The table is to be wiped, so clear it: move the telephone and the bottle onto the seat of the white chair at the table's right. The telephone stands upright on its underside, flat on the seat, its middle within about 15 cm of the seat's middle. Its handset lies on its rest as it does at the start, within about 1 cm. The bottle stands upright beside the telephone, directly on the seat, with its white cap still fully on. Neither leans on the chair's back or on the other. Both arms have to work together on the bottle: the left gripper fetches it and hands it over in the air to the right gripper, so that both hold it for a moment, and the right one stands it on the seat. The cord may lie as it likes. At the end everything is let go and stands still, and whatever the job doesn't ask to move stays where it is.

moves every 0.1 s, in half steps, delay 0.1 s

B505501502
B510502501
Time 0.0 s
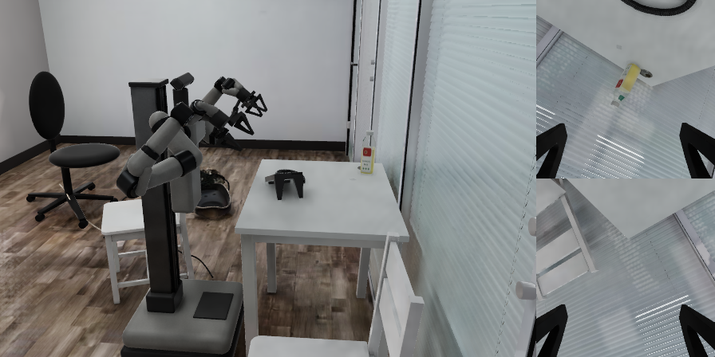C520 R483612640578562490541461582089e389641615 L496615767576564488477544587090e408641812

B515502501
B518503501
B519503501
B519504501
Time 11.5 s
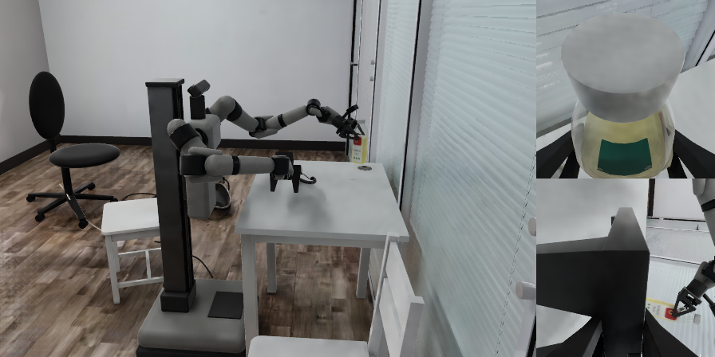C520 R517651678515541590507409540025e438626606 L604641758573545449442501418060e487638796

R495504426500526498490 L469516453500516504490
R493502426502526498490 L469516453500516504490
R491508427500526500490 L468516453500516504490
R493512422502528502490 L468514453500516504490
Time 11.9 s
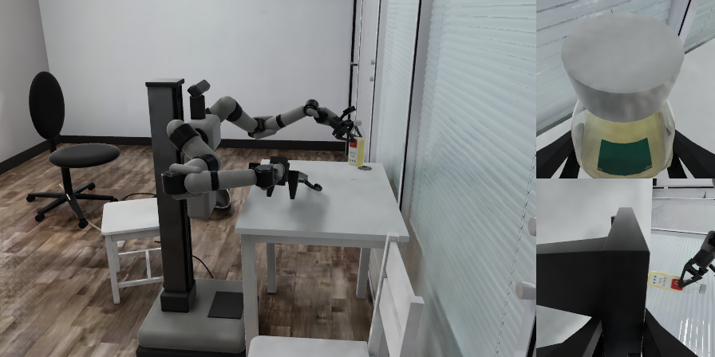C520 R516650664532540586513408538025e424639606 L598641748567545441433501425060e486639797

R491516423500526502490 L469514453500516504490
R489516427500526502490 L469516453500516504490
R491516427500526502490e458554526 L469514453500516504490
R491514425500526504490e464554527 L469514453500516502490
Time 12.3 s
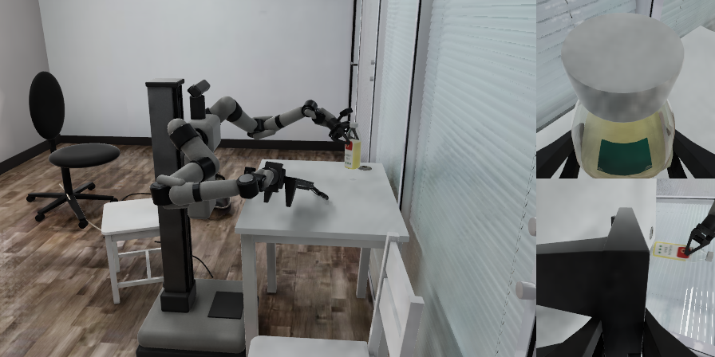C520 R514652649547540579519408535025e414649610 L592641738560546434425501433060e485640798

R493510424500526502490 L469512453500514502490e499516494
R493506426500526500490 L469510453500516502490
R491508427500526502490 L472512454500516504490
R491518425500528504490 L471512450500516502490
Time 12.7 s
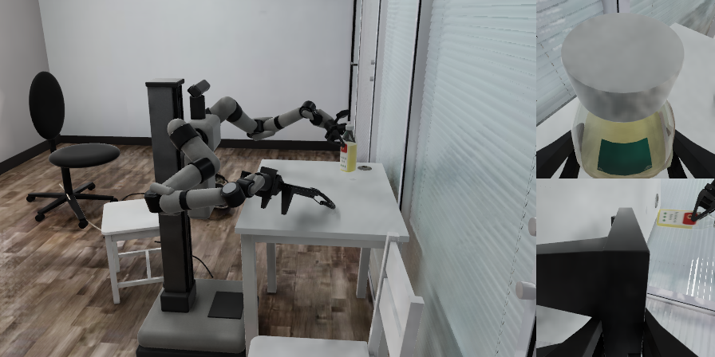C520 R512652634560540570525408531025e408656615 L586642730552547428419500442060e485641797

R491516425500528504490e486538525 L471504448500516500490
R493516424500528504490e492540525 L471500448500516500490
R495512422502528502490 L471502448500516500490
R495508424500526502490 L471502448500516500490
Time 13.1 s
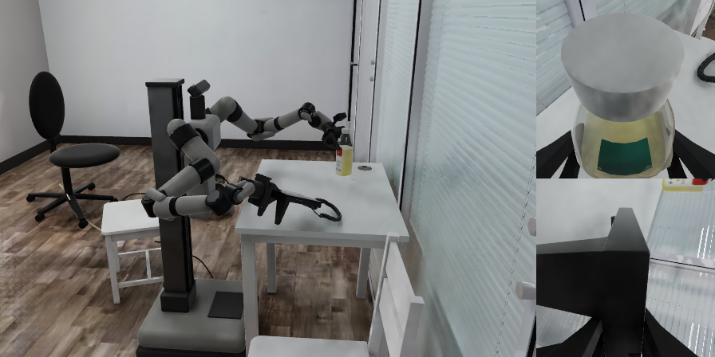C520 R510654619572538558530408524025e405662620 L580643720544547423413500451060e486641796

R495512422496526504490 L471502448500516500490
R495512424498526504490e505524516 L473500448500516498490
R495512424498528504490e510528517 L471500448500516498490
R495510424500528502490 L469500449500516500490
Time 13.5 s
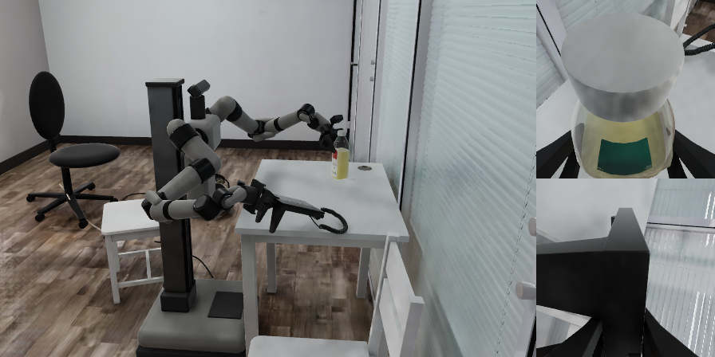C520 R508654603581539544534408518025e405665622 L575643711535547419408501460060e487641794

R495512424498526502490 L471502448500516500490
R495514422498526502490 L471502446500518500490
R499516424498526502490 L469500445500518500490
R499514428500526502490 L471500446498516500490e512510477
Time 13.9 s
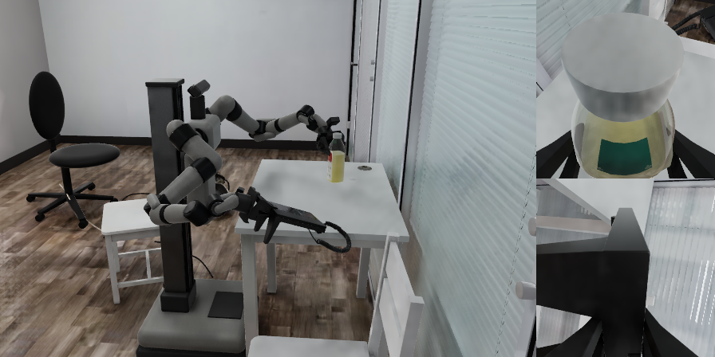C520 R506658588587540529538408512025e407668624 L568643701525547416404500472060e489640792

R502528436500522502490 L473500450498516500490e512512477
R507542443498520500490 L469504447500518500490
R509554449498518502490 L467506445500518502490
R510558453500516502490 L471502448500516500490
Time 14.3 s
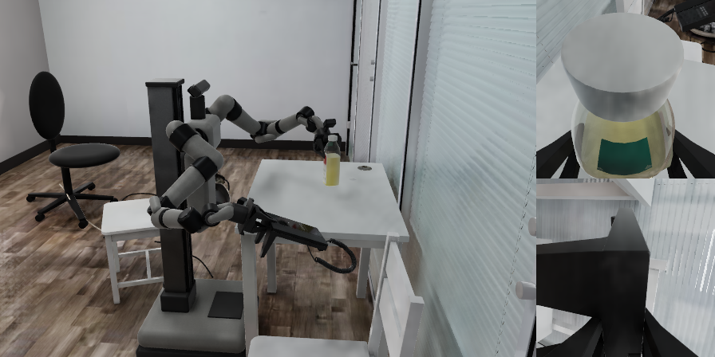C520 R506665576591540515540408505025e409670625 L562643691515547413401500483060e492641788

R512552453498516500490 L473500452500514500490
R514552455498514500490 L471504450500516500490
R514552457498514502490 L471504448500516500490
R514552457498514502490 L473504450500516502490
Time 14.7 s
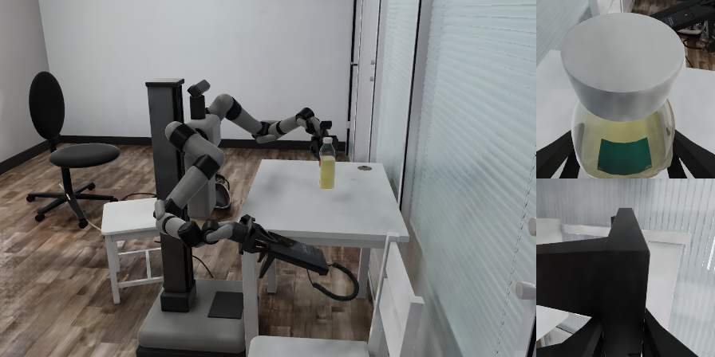C520 R507677565592540504540408500025e414673627 L557642682506547412400501494060e494640784

R514550455498514500490 L473504450500516502490
R514552453498516500490 L471502448500516500490
R512550455498514502490 L471504448500516500490
R514548455498514502490 L471502448500516500490
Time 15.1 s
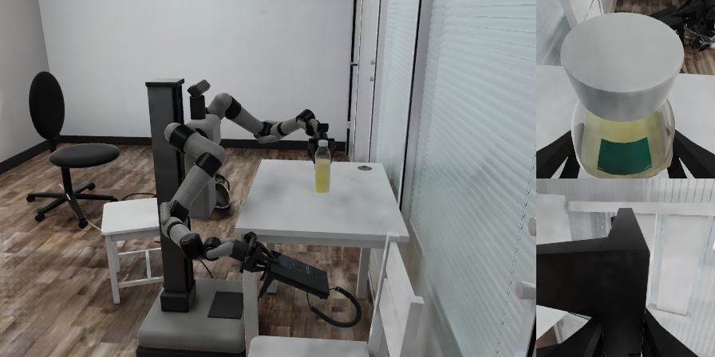C520 R508689556592540494540408496025e419674627 L551642672496547412400501505060e496639779

R513548449498516502490 L471502450500516500490
R515546448496516500490 L471502450500516500490
R515546450496516500490 L469504449500516502490
R515542448496516502490 L469504449500516502490e510506459
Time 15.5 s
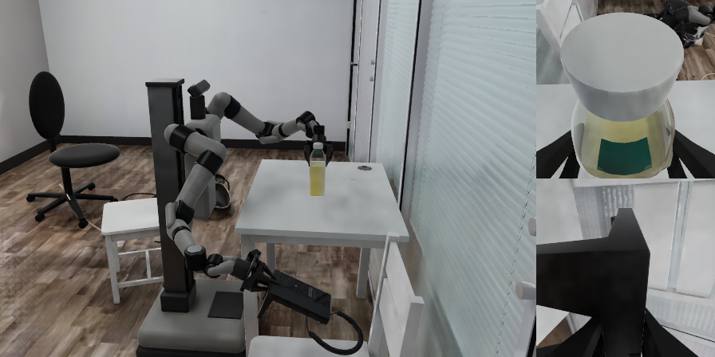C520 R509701547590540483538408490025e425673625 L546642663487547413401501515060e499638773

R515542448496516502490 L469504447500516500490
R515538448494514503490 L469504449500516502490
R512544459494514503490 L467506447500518502490
R509548469492516503490 L469502447500516500490
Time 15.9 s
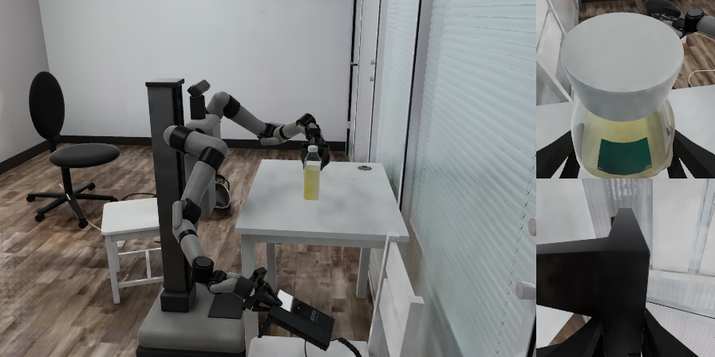C520 R510714539587541473538409485025e432670622 L540643654477547415404501526060e501638765

R510550475494516503490 L467502447500516500490
R509558485496516502490 L465502447500518500490
R509556487494514503490 L469504449500516502490
R509550487494514501490 L467504449500516502490
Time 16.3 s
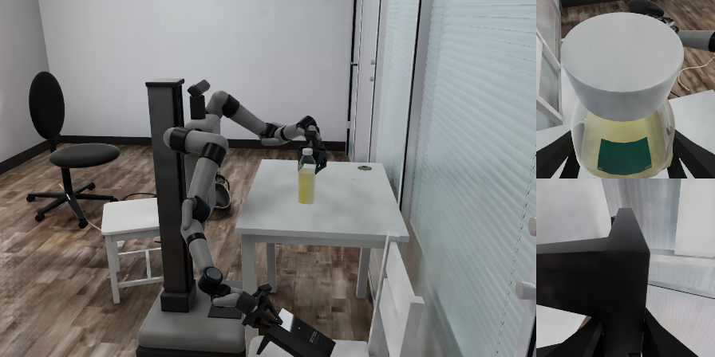C520 R510728537583541463536409480025e439670621 L534642644468547418407501537060e502636757

R509560489494516501490 L465506449500516500490
R506566495496514502490 L469510453500516500490
R506560499496510504490 L474512458500514500490
R508542495494506505490 L477510466500510500490
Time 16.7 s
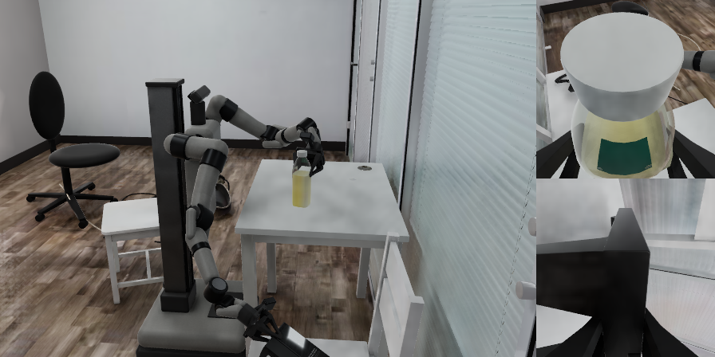C520 R510741537579541454534409477025e441677623 L529642635459547421411501546060e503637749

R511520487494506503490e512518495 L481510470502508502490e499514466
R510504477492506499490 L481508474502508502490
R509510487494502501490 L484508477500506502490
R503516494 L490508483500506502490
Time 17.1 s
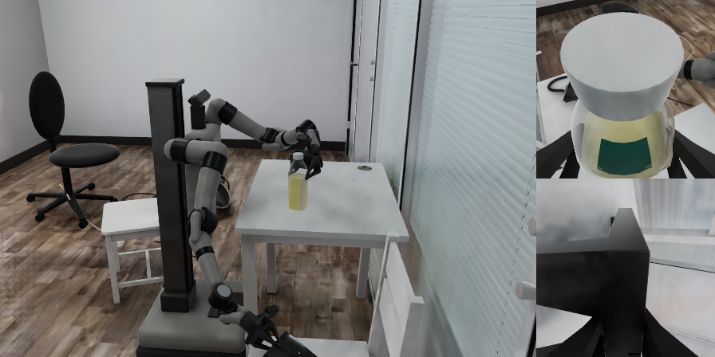C520 R511746537577540450533409476025e444680623 L526642630456547424414502551060e503638743

R503512494496502502490 L493508485
R503510492 L493506485500504500490
R503510492496502502490 L491504485
R501510492 L493504487500504502490
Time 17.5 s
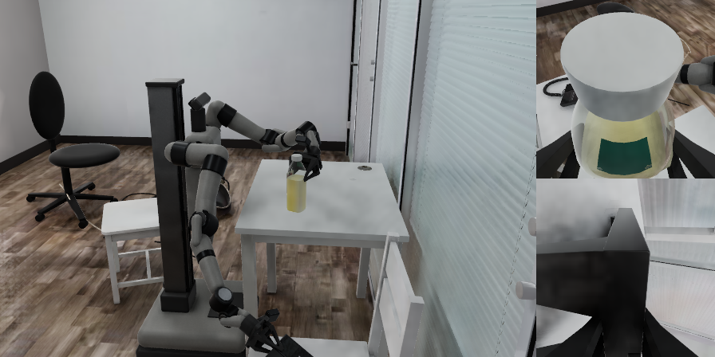C520 R511748537577539449531408476025e444682623 L524642628454547425415502553060e503639741

R499510494497502506490 L493506491
R499506494497500506490 L497506492
R498508496499500506490 L499506494
R498506496499498506490 L500506496
